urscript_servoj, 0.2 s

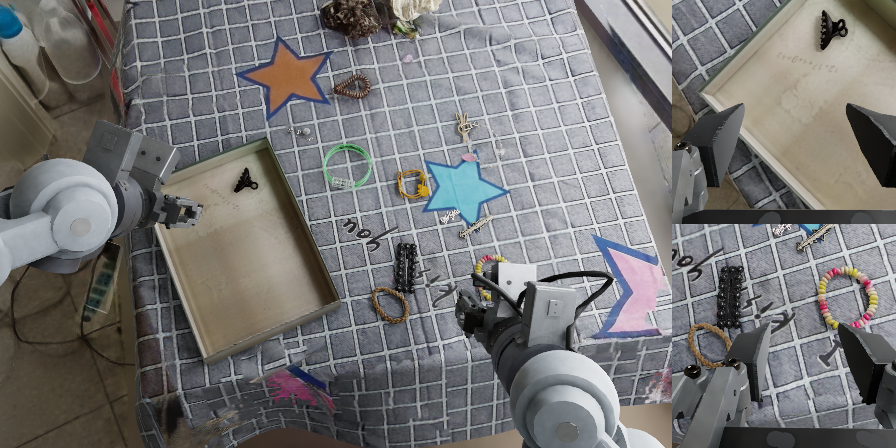R joints -62 44 -2 136 93 -41 70, 372 -143 105, 55 13 -83, 10 -99 -10, 46. L joints -34 -15 88 -121 -112 32 -39, 437 287 115, 43 -9 -90, -21 -98 -1, 69. Camera 115 10 972, 35 6 -93, 16 -99 0
servoj([-1.0781, 0.7734, -0.0322, 2.3667, 1.6313, -0.7096, 1.2275]) # right
rq_move(135) # right
servoj([-0.5877, -0.2545, 1.5380, -2.1159, -1.9501, 0.5620, -0.6741]) # left
rq_move(77) # left

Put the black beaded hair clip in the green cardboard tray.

servoj([-0.4378, 0.9405, -0.6166, 2.1111, 1.9986, -0.4880, 1.5365]) # right
servoj([-0.5819, 0.0280, 1.5785, -2.2707, -1.7306, 0.5981, -0.5532]) # left
rq_move(76) # left
